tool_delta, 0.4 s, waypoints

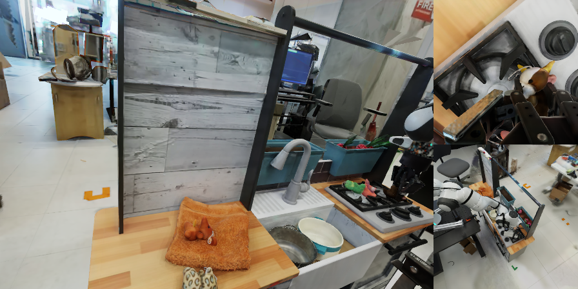R 716 341 642, 0 100 -1, -29 -1 -96, 31. Camera 497, 6 37 93, 99 -16 0

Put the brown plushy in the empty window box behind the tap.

R490513440502498502469
